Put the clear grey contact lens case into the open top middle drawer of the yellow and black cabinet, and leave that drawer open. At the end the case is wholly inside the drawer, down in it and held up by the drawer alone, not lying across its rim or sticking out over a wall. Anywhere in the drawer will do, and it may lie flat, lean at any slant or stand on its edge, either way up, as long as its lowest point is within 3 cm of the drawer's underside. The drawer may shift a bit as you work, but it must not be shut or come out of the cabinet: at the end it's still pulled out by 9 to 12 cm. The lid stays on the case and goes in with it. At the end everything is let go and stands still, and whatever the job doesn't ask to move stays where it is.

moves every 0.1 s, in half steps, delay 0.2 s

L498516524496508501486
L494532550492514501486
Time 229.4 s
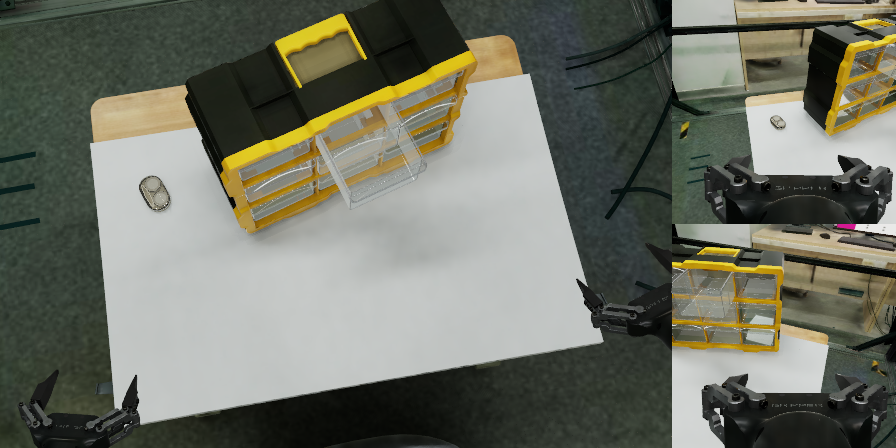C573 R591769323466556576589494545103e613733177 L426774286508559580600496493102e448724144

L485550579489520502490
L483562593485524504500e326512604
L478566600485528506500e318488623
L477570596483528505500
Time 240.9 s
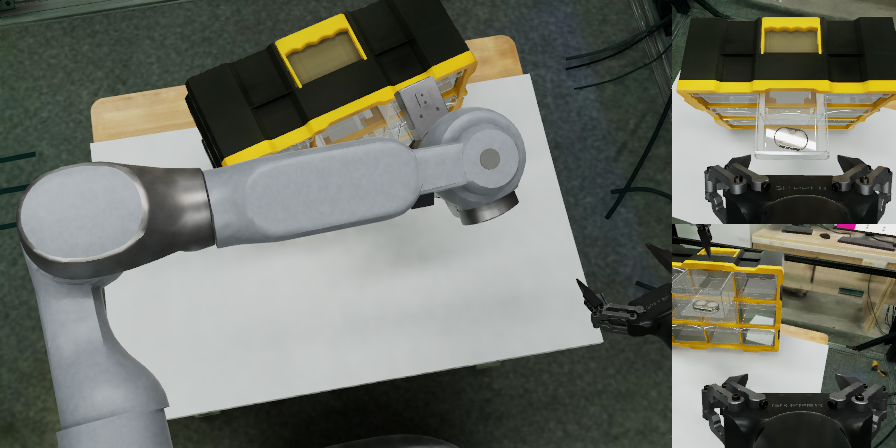C573 R591769323466556576589494545103e613733177 L521756349483592535590500544101e446673302

hold
hold
hold
hold
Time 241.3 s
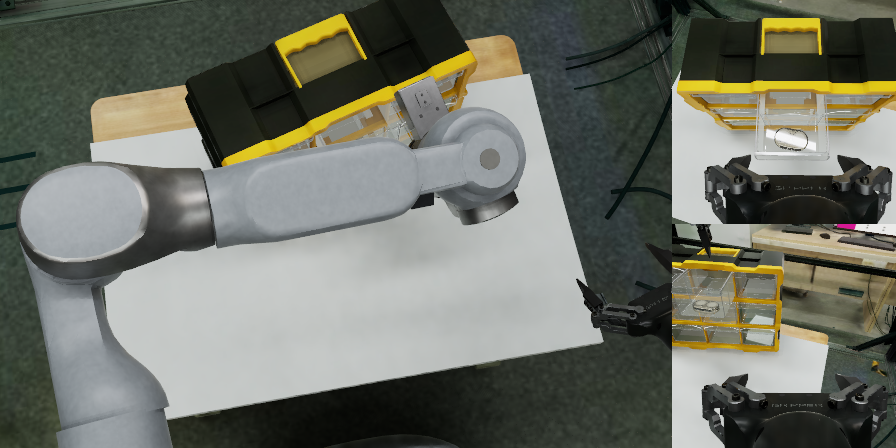C573 R591769323466556576589494545103e613733177 L520756349483592535590500544101e446672302

hold
hold
hold
hold
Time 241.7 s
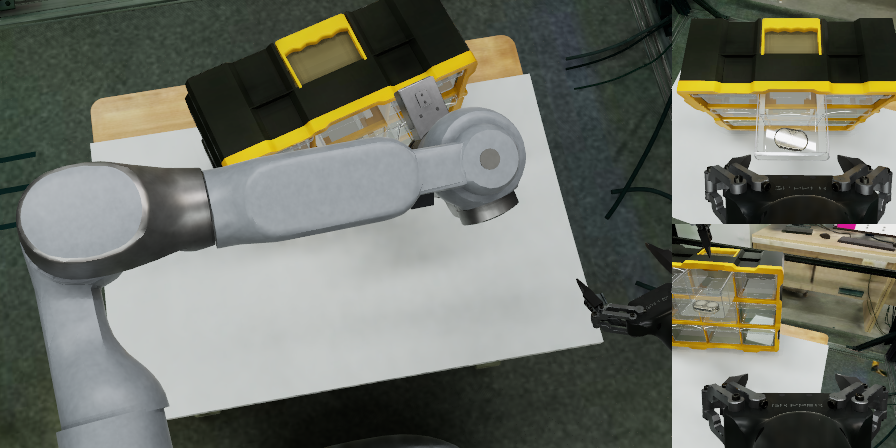C573 R591769323466556576589494545103e613733177 L520756349483592535590500544101e446672302

hold
hold
hold
hold
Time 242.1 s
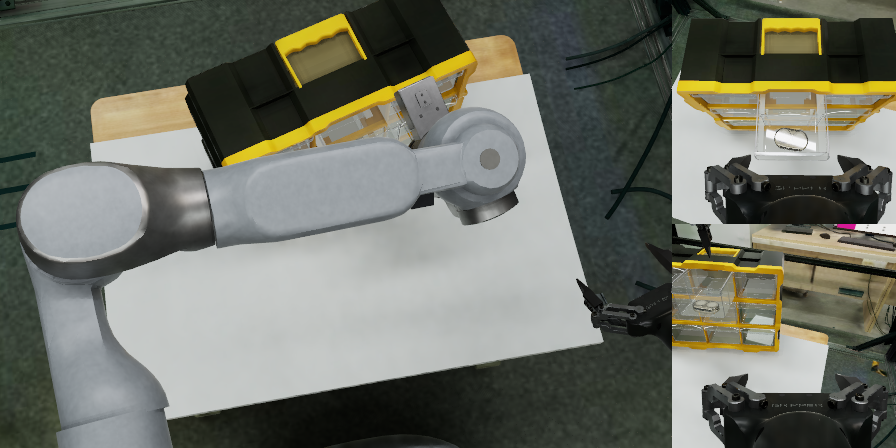C573 R591769323466556576589494545103e613733177 L520756349483592535590500544101e446672302

done
